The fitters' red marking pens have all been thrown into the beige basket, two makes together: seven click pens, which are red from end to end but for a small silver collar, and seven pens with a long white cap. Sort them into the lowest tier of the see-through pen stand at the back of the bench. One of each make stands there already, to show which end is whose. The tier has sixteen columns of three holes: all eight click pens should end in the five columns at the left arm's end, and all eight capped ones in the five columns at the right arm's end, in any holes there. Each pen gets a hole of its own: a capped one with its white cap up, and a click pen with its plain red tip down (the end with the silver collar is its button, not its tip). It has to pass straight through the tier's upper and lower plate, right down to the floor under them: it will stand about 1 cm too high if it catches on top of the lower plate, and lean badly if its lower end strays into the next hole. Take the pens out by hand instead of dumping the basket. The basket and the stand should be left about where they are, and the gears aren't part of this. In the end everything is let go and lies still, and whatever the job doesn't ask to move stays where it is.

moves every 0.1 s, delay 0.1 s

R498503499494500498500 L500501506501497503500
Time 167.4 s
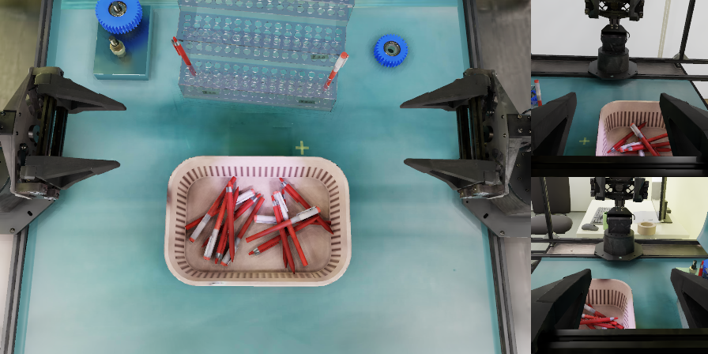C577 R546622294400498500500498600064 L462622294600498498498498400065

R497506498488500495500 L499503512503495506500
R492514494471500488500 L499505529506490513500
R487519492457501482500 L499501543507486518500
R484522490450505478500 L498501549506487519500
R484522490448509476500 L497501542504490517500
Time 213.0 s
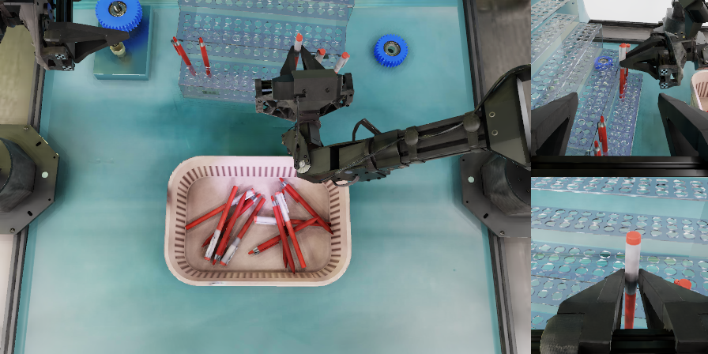C577 R518662344492517598600499509009 L458631340599513509509499400062

R501509500
R501508500
R501508500
R501508500
R502507500
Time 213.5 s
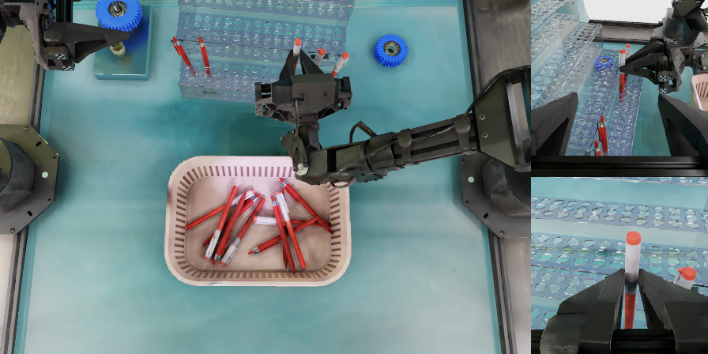C577 R518665344492517598600499509009 L458631340599513509509499400062

R502508500
R501508500
R502508500
R501506502498500501492
R501504503496500502492
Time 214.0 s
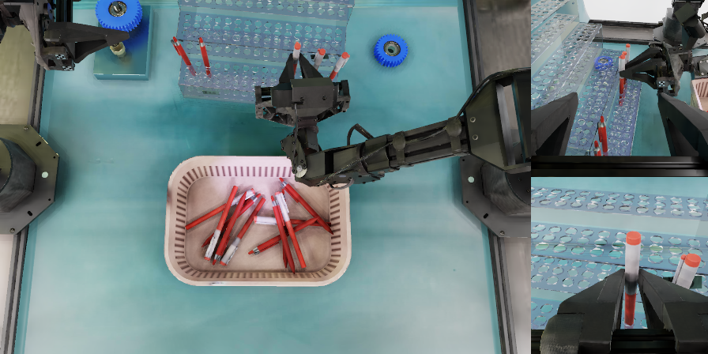C577 R518668344492517598600499509009 L458631340599513509509499400062

R502506503496500500492
R502506502
R503503501
R502501501
R502501501
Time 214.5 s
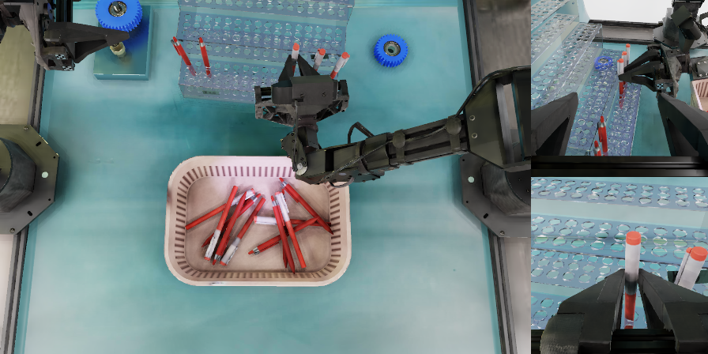C577 R518670344490521597600500510009 L458631340599513509509499400062

R502501501
R502501501
R503501502
R503501501
R503502501
R502501501
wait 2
R501499501500501500514
R501500501500501500507
hold
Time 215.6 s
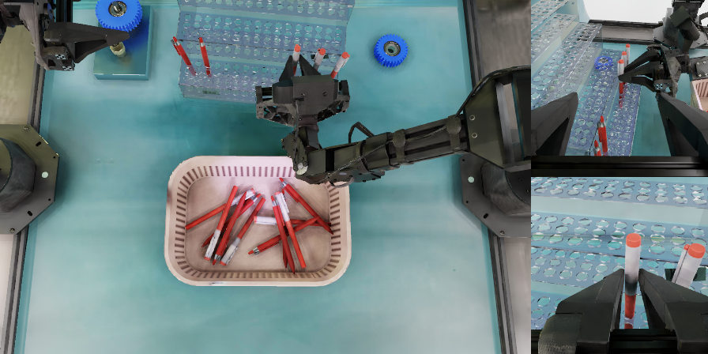C577 R519671345492521597600500509014 L458631340599513509509499400062

R499499499
R498499497
R498500497
R497499498
R499498495499499499500
R499495491498499500500
R498489478494498498500
R498483468490498497500
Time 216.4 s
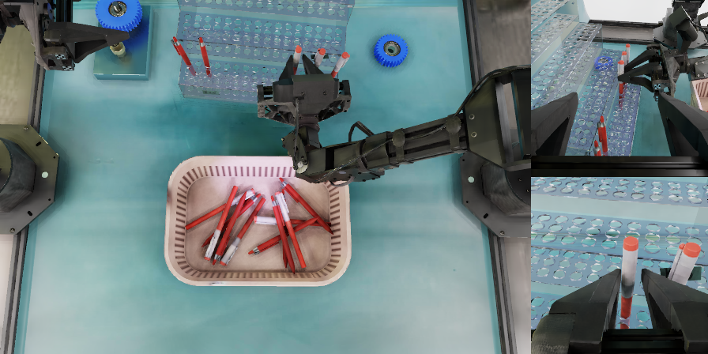C577 R520671344493523597600498507016 L458631340599513509509499400062

R489478460485493486500
R482477457481488477500
R477477456479481472540
R474476454477477471540
R473478453477471471536
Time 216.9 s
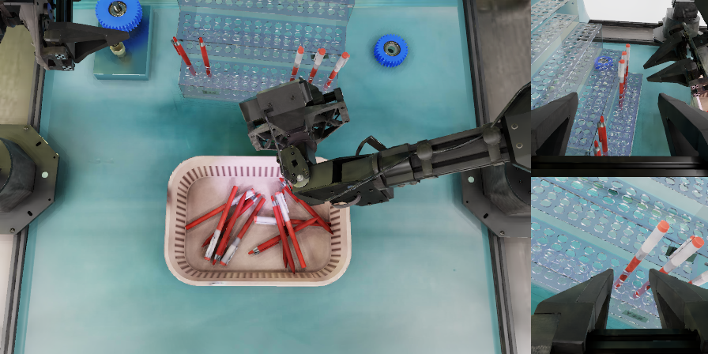C577 R515665328491548587590466527037 L458631340599513509509499400062

R473481453477467471517
R472486452479462473506
R471488452479459475500
R471488451481456478500
R471489451482453481500
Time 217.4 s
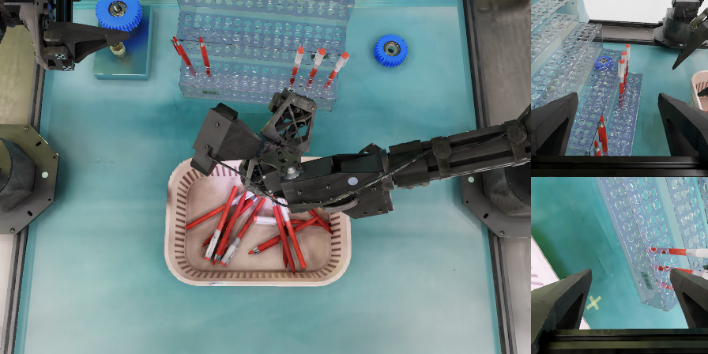C577 R505662310484578560534447578063 L458631340599513509509499400062

R471492451483450484500
R471495450484448486500
R471502451486447489500
R471507453486446491500
R471510454487446496500
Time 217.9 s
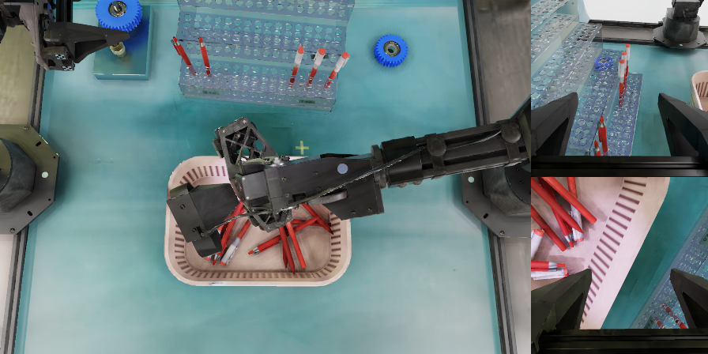C577 R495662290476594524450466579063 L458631340599513509509499400062

R472510456487447499500
R479518462490461502500
R486528468492475503500
R492525477495488504500
R498522483496496502500
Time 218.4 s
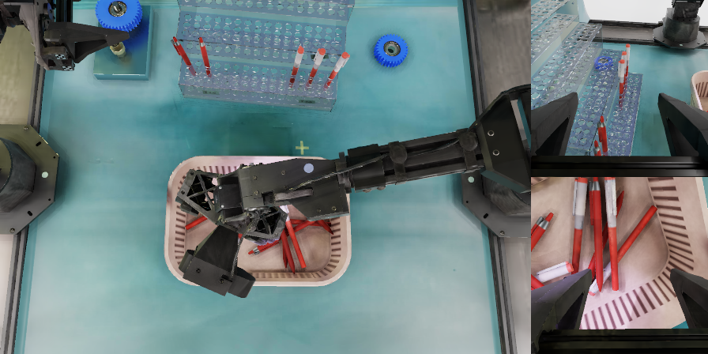C577 R487673275474597497410477536063 L458631340599513509509499400062

R499510487497499502500
R499503490
R499498493
R498497494
R498497494
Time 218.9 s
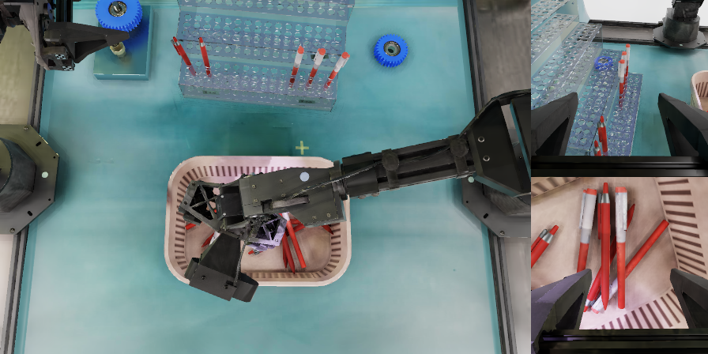C577 R488678273474596495409477535063 L458631340599513509509499400062

R498496494
R499497496
R499497498
R500497500
R499498501
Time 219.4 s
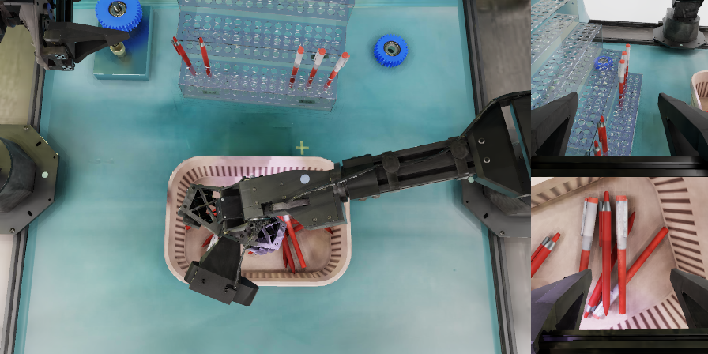C577 R487677271473596493409477535063 L458631340599513509509499400062

R500497500
hold
hold
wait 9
R499504499502500499460
R499509498504500498460
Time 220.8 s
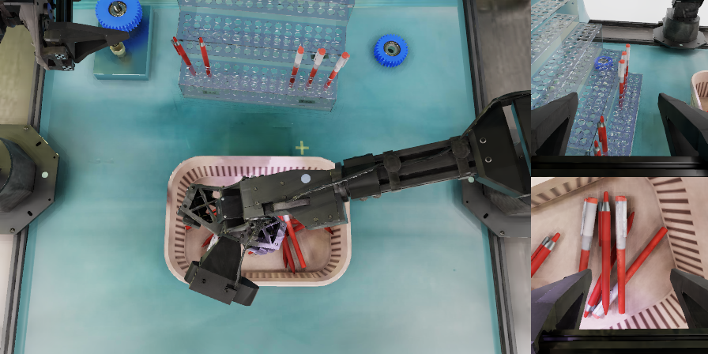C577 R487677271473596493409477535057 L458631340599513509509499400062

R496517495508501496470
R493525492513502494489
R492531490516503493500
R492532490517503494500
R493529494513503496500
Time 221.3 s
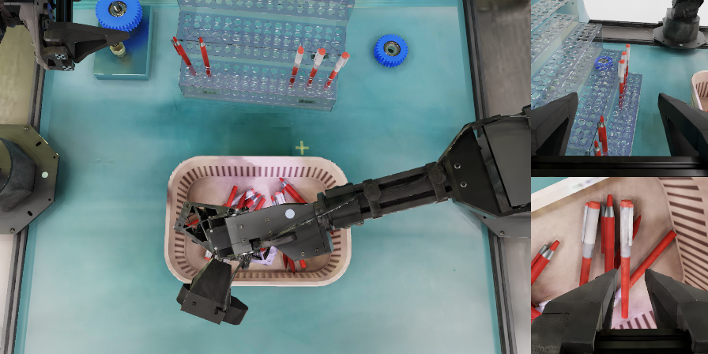C577 R486682269478597506409477534021 L458631340599513509509499400062

R493527499509502498500
R494526507505502499500
R496527511503502498500
R497521510
R498517509
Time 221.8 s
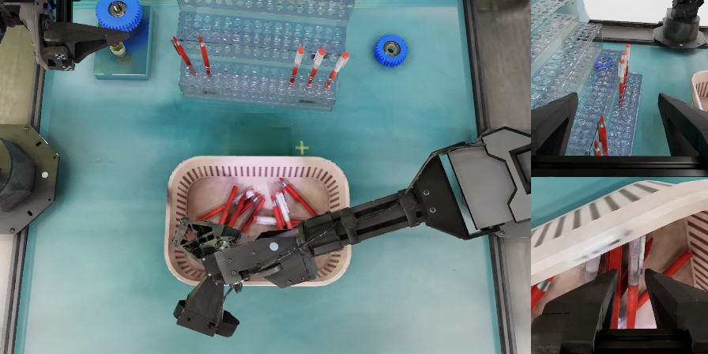C577 R485692267482597519409477533021 L458631340599513509509499400062

R496511505
R495508502500501500500
R496508503
R497507503
R497507504
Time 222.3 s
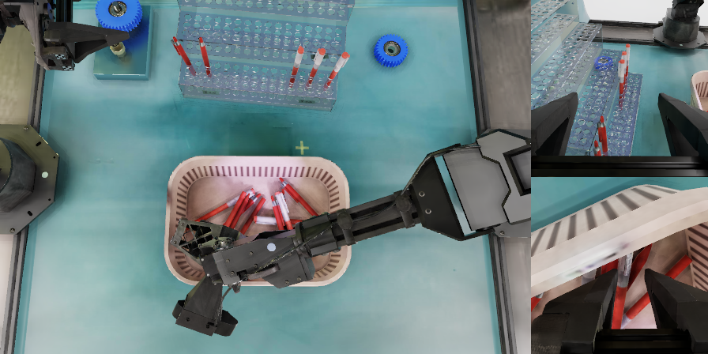C577 R484693267482597519409476533021 L458631340599513509509499400062

R498506503
R498506503
R498505503
R498502503
R499501504
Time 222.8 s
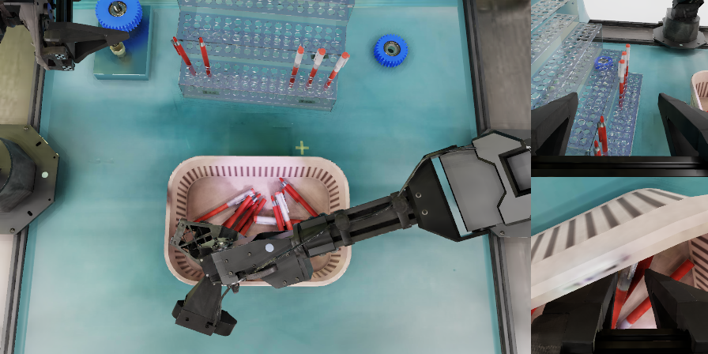C577 R484695267482597519409477533021 L458631340599513509509499400062

R499500503
hold
hold
hold
hold
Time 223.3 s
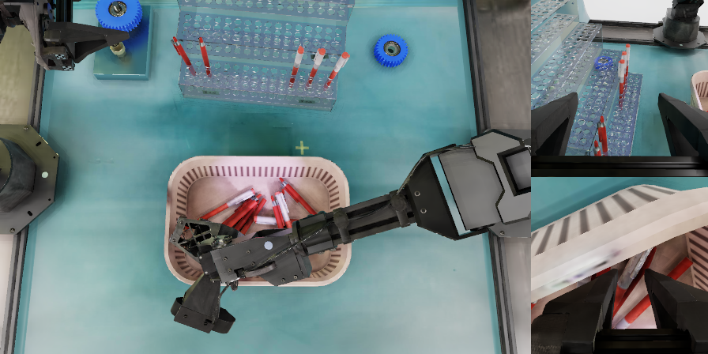C577 R483695268482597519409476534021 L458631340599513509509499400062

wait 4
R500500500500500500479
R500501500500500500479
R500500499500500500489
R501501499500500500492
R501501499500500500492
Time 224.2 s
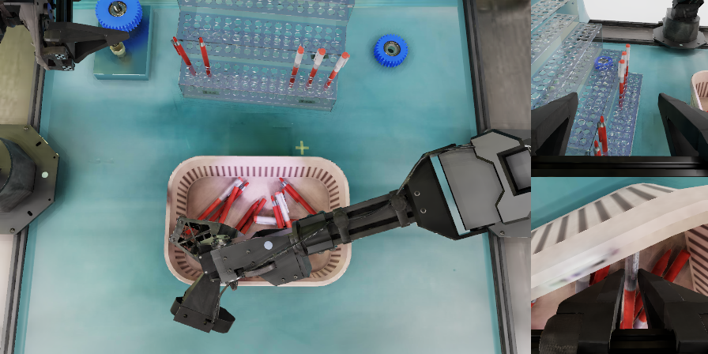C577 R483695268482596519409476534009 L458631340599513509509499400062

R500500499500500500492
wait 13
R501496499
R501491499
R501474499
R501456497
R502436500501504503492
R504423502502507504492
